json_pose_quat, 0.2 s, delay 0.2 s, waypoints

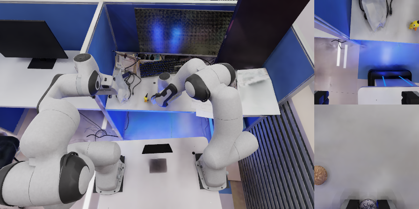R 478 -41 11, 0 0 -100, 50 -86 0, 18. L 319 314 327, -5 0 -100, 0 -100 0, 78. Camera -186 16 1115, 49 -1 -87, -3 -100 -1
{"right": {"position": [0.478, -0.041, 0.011], "rotation": [0.000, -0.966, -0.260, -0.001], "gripper": 0.018}, "left": {"position": [0.319, 0.314, 0.327], "rotation": [0.002, -1.000, 0.002, 0.024], "gripper": 0.078}}

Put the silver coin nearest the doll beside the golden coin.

{"right": {"position": [0.477, -0.042, 0.013], "rotation": [-0.001, -0.966, -0.259, -0.001], "gripper": 0.015}}
